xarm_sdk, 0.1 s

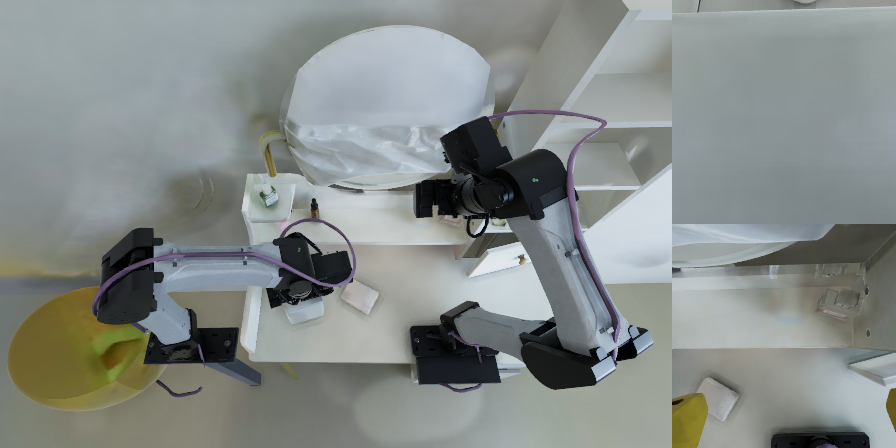R 192 -255 318, 48 -1 -88, 0 -100 1, 94. L 106 49 97, 24 9 -97, 28 -96 -2, 85. Camera -172 -37 878, 50 0 -87, -1 -100 -1
right.set_servo_cartesian([192.1, -254.8, 318.4, 179.2, -28.7, 0.4])
right.set_gripper_position(850)
left.set_servo_cartesian([106.1, 49.0, 96.7, -179.0, -14.9, 15.8])
left.set_gripper_position(764)

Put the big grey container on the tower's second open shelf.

right.set_servo_cartesian([192.1, -254.8, 318.5, 179.1, -28.7, 0.4])
left.set_servo_cartesian([106.7, 47.7, 104.0, -180.3, -15.1, 16.0])
left.set_gripper_position(580)
